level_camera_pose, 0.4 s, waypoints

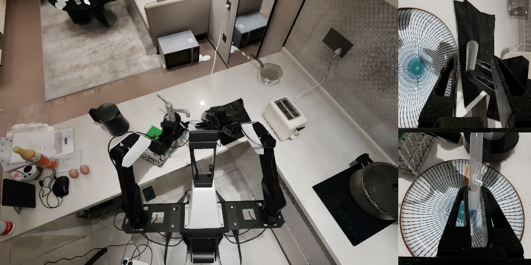R -7 936 527, -86 44 26, 29 0 96, 10. L -67 906 523, 49 42 76, 53 -84 12, 30. Camera 1042, 0 89 46, 100 0 0
R498734382414544526529500596010 L483726381549542576553416512030

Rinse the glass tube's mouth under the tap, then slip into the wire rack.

R498734382414544526529500596000 L485728383549542576553416512030
